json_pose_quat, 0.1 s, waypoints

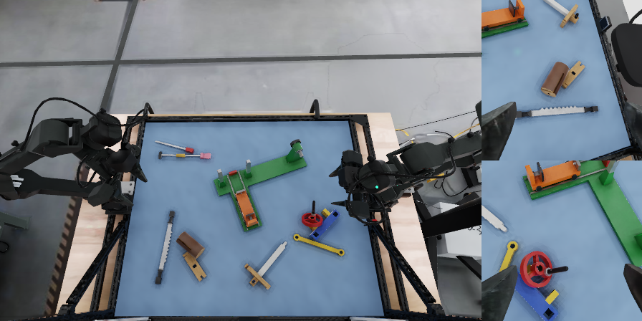R -23 -256 228, 6 59 -80, 100 -4 5, 80. L -49 299 299, -39 -55 -74, -92 20 34, 80. Camera -301 10 1031, 42 1 -91, 0 -100 -1
{"right": {"position": [-0.023, -0.256, 0.228], "rotation": [0.200, -0.680, -0.662, -0.242], "gripper": 0.080}, "left": {"position": [-0.049, 0.299, 0.299], "rotation": [0.354, 0.630, -0.688, 0.074], "gripper": 0.080}}

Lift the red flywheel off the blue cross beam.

{"right": {"position": [-0.033, -0.261, 0.233], "rotation": [0.174, -0.687, -0.677, -0.198]}, "left": {"position": [-0.034, 0.294, 0.294], "rotation": [0.286, 0.658, -0.690, 0.095]}}
